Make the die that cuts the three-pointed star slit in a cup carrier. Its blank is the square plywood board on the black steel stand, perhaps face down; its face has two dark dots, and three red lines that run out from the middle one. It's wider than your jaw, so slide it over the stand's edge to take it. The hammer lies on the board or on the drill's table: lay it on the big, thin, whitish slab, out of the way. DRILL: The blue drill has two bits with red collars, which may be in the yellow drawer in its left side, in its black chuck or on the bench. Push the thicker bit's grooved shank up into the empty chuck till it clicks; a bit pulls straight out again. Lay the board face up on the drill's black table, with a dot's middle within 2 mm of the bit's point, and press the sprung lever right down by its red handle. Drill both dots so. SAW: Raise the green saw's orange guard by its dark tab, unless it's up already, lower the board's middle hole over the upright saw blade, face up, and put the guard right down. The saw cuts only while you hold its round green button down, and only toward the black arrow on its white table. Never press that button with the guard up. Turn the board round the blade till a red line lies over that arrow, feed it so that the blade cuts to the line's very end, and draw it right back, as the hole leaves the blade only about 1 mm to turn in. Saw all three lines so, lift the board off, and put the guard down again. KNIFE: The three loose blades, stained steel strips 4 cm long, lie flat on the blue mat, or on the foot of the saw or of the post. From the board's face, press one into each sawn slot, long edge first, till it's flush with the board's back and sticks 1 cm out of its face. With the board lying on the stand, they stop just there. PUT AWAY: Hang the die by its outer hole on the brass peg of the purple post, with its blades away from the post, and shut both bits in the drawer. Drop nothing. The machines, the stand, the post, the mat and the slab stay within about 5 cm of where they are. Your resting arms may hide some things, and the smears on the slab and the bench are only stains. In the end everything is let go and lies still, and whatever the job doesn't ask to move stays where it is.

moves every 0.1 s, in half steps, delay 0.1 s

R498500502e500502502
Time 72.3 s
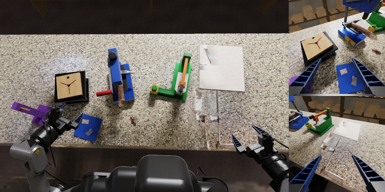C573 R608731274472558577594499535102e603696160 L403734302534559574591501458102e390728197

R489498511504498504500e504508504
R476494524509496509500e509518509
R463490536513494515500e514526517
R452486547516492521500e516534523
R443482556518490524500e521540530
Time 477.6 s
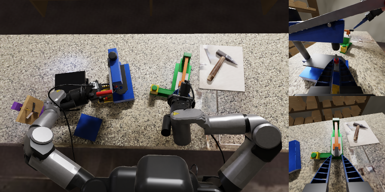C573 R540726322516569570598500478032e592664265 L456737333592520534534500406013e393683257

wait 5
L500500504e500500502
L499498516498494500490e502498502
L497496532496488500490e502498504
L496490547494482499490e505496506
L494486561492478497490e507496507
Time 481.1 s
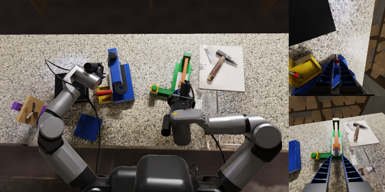C573 R540726322516569570598500478032e592664265 L431753359500590544512456589013e410673269

L519500464483488494490e506494503
L518498474487492495490e506496503
L511494487494496497490e504496502
L504494498e502498500
L502496502
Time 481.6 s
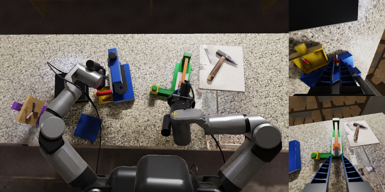C573 R540726322516569570598500478032e592664265 L434754352501594533503467594013e411672269

hold
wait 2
L497502492494496501490e504500504
L493510469480486500490e515502511
L497514442466478497490e526506518
L505510429457474494490e530508519
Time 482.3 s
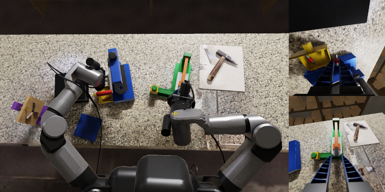C573 R540726322516569570598500478032e592664265 L433755347499597523496477597013e413672271

L512502435461478494490e530508519
L512500457475486494490e519506512
L504500482490494499490e509502505
hold
hold
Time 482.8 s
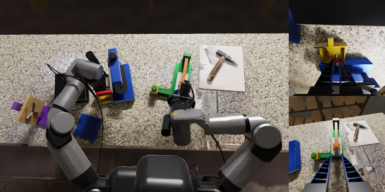C573 R540726322516569570598500478032e592664265 L435756335502600500483500599013e418673274

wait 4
L498508502
L498516502
L500516500
L500516498
L500516498
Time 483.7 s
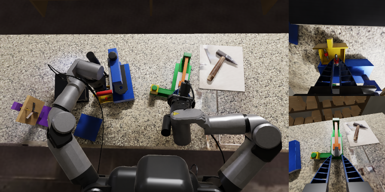C573 R540726322516569570598500478032e592664265 L435758336501600501483500599013e418674274

L500516498
L500516498
L500516498
L498514498
L500512498
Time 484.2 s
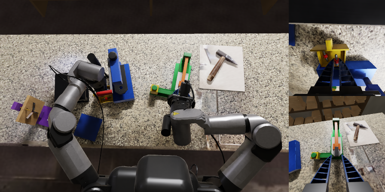C573 R540726322516569570598500478032e592664265 L435761336501600500483500599013e418676275

L500512500
L500514500
L500514498
L498512498
L500510498
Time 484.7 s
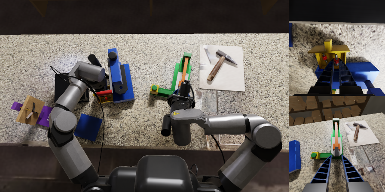C573 R540726322516569570598500478032e592664265 L435763336501600501483500599013e418677275

L498510500
L500512500
L500514500
L500514498
L498510498
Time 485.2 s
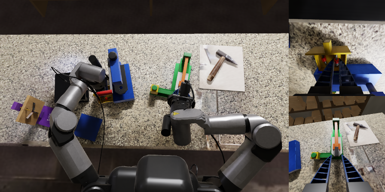C573 R540726322516569570598500478032e592664265 L435765336501600501483500599013e418678275

L500506498
L500504498
hold
hold
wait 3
L500500500500500500514
